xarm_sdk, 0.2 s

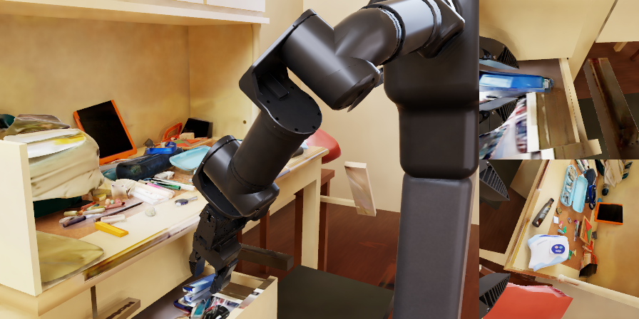R 264 -440 402, 76 31 -57, 38 -92 0, 94. L 372 348 48, 42 -32 -85, -88 11 -47, 42. Camera -146 1137 528, 47 -85 -23, -88 -48 0
right.set_servo_cartesian([264.0, -440.0, 402.0, -179.7, -54.9, 22.2])
right.set_gripper_position(850)
left.set_servo_cartesian([371.6, 347.6, 47.5, -151.2, -13.3, -104.6])
left.set_gripper_position(382)

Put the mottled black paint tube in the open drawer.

left.set_servo_cartesian([371.9, 347.9, 46.8, -151.4, -13.1, -104.5])
left.set_gripper_position(401)
